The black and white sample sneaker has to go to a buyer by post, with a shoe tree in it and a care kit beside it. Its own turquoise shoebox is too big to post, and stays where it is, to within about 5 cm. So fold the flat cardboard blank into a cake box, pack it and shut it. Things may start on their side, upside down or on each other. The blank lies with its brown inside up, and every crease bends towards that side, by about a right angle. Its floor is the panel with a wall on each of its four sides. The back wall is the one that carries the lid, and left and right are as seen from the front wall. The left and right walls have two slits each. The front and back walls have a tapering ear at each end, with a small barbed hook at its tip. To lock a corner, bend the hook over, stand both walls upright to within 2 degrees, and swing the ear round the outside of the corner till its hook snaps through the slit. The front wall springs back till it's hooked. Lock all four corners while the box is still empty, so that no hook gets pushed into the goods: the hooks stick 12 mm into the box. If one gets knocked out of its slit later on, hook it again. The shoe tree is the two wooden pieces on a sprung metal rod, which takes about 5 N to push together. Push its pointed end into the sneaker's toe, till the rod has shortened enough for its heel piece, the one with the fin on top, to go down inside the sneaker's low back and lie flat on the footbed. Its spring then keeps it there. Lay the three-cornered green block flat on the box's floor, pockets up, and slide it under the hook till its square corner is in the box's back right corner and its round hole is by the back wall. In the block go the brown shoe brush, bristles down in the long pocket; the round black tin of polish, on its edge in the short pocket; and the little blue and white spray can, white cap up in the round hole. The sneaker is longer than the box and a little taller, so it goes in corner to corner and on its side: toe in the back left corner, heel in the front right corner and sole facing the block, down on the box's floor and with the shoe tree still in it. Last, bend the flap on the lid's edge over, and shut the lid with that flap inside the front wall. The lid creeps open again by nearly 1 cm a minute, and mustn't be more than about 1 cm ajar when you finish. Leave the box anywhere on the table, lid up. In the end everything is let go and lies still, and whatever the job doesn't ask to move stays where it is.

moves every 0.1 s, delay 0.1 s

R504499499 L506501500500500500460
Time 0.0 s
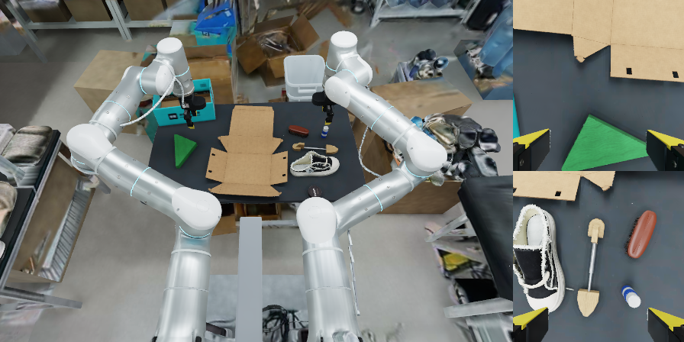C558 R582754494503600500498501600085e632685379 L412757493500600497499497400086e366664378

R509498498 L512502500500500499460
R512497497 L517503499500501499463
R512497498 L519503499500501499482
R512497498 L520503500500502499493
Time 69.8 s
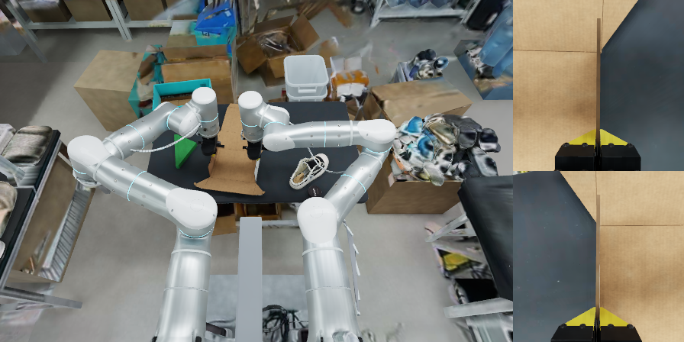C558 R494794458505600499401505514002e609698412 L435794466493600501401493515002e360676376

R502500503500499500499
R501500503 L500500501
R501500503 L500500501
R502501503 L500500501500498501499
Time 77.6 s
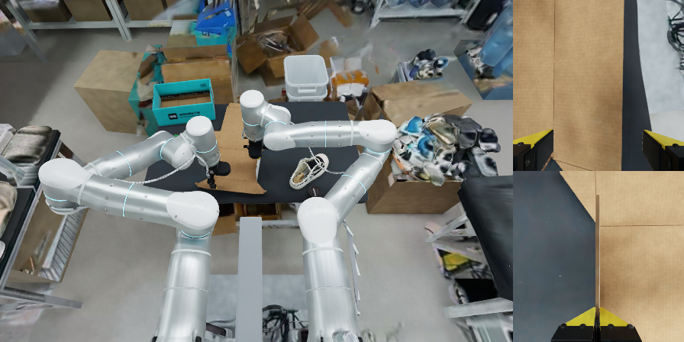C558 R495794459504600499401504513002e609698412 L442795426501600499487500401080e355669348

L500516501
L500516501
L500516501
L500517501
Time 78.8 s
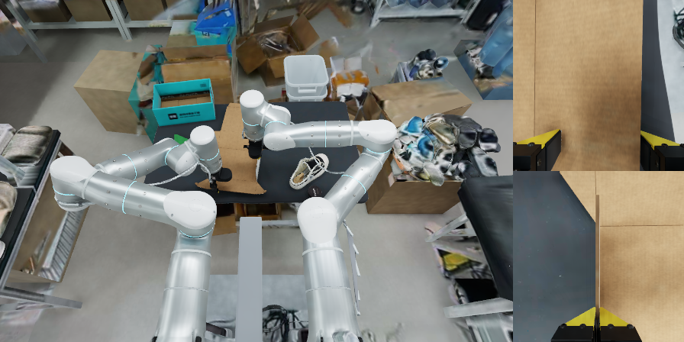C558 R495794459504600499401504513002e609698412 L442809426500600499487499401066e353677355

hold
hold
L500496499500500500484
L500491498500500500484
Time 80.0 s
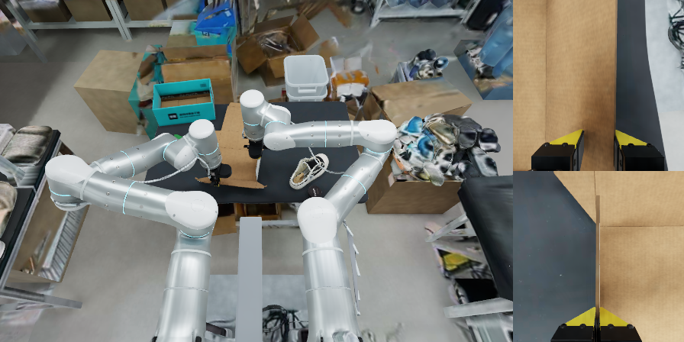C558 R495794460505600499401505513002e609698412 L443801427500600498487498401025e354672353

L500489515501500500491
L500490516501500501492
L501490516501500501495
L501493514501500500495
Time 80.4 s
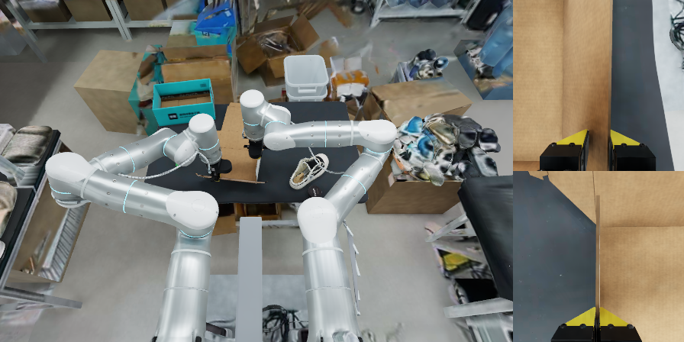C558 R495794460505600499401505513002e609698412 L443797431500600499487499401017e355671355

L501495513
L501496511
L501497511500500500507
L501497509
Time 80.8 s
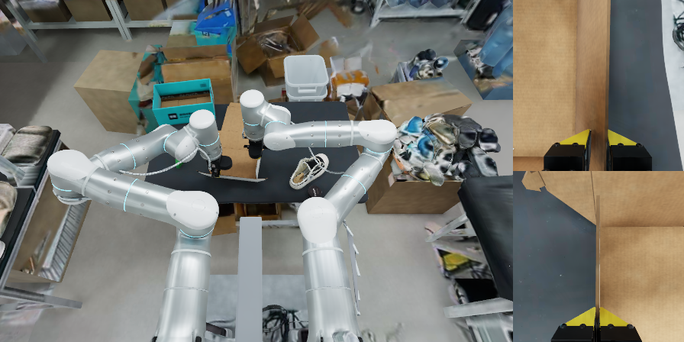C558 R495794460505600499401505513002e609698412 L443795435500600499487499401014e356670357

L501497508
L501497506
L501497506
L501498506
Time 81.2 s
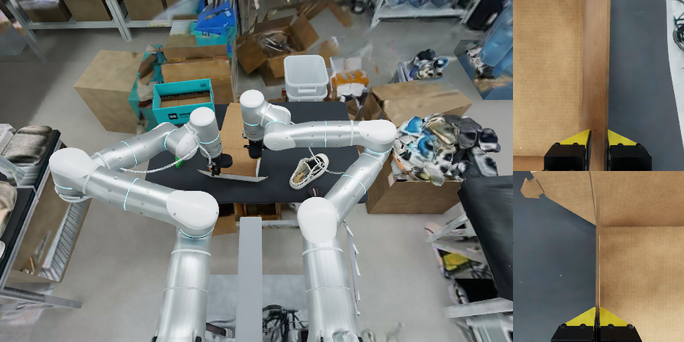C558 R495794460505600499401505513002e609698412 L444795437500600499487499401014e356671359

L501498506
L501498505
L500498505
L500498504
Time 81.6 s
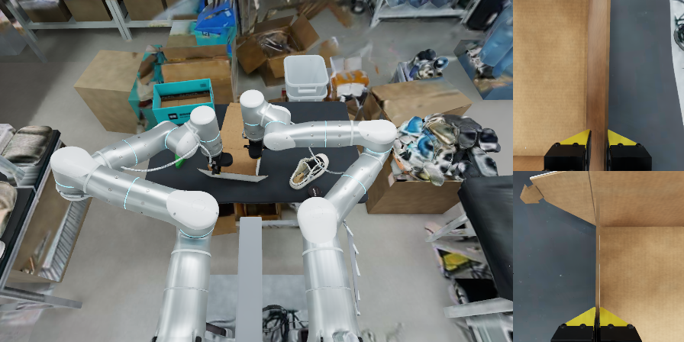C558 R495794460505600499401505513002e609698412 L444794438500600499487499401014e356671360

L500498505
L501498505
L501498505
L501499504
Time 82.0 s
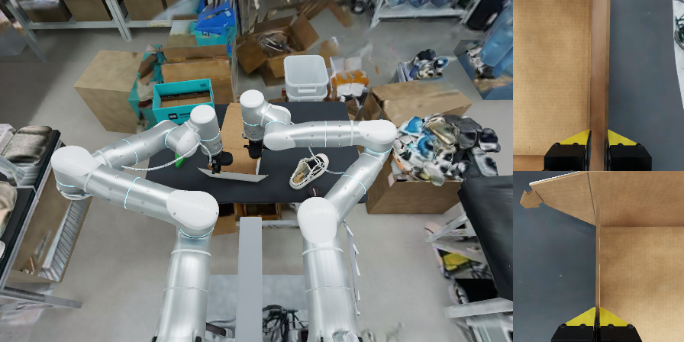C558 R495794460505600499401505513002e609698412 L444794439500600499487499401013e357671361

L500499503
L500498503501500500490
L501498504
L501498505500500500495
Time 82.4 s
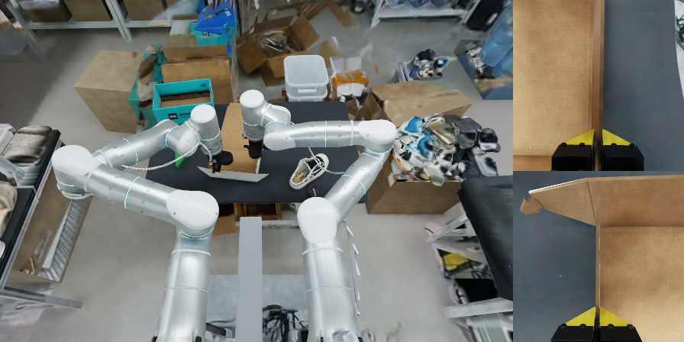C558 R495794460505600499401505513002e609698412 L444794440500600499487499401006e357671361

L500499504
R501500502 L500499502
R502500502
R501500502
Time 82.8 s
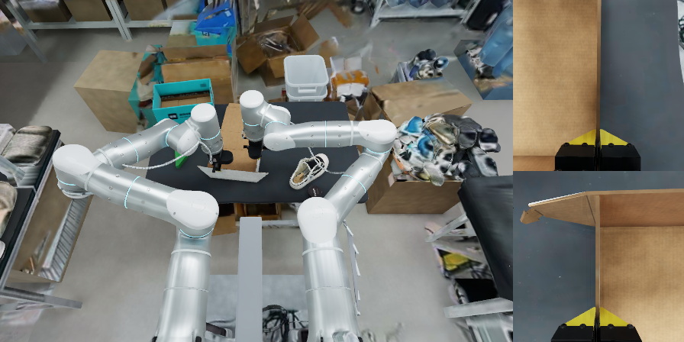C558 R494794459504600499401504513002e609698412 L444794441500600499487499401002e357671362

R501500502
R501500502
R501500502
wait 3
R501494501500499500524
R501488501500499500525
R499489502501500500517
R499487502501502500500
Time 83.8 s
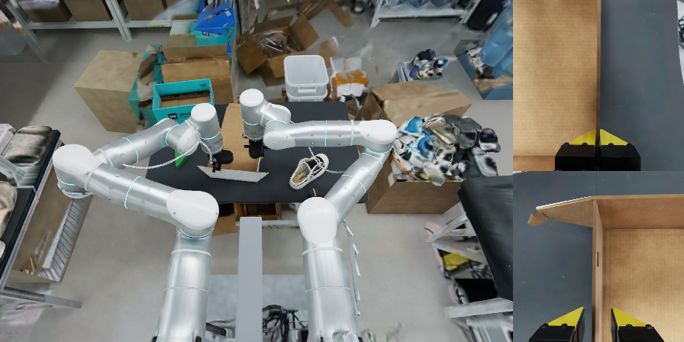C558 R495792459505600499401505512025e609698412 L444794441500600499487499401002e357671362

R501486499
R499482499501502501500
R499481499501503501500
R501482498501503501500
